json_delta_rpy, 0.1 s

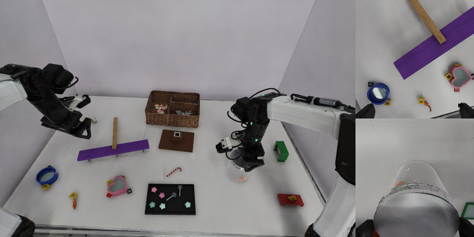R 287 -257 104, -1 0 -100, 100 0 -1, 93. L 299 325 208, 24 -8 -97, -33 -94 0, 93. Camera -163 -11 691, 75 0 -67, 2 -100 2

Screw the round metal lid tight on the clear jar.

{"right": {"position": {"x": -0.2, "y": -0.5, "z": 4.2}}}
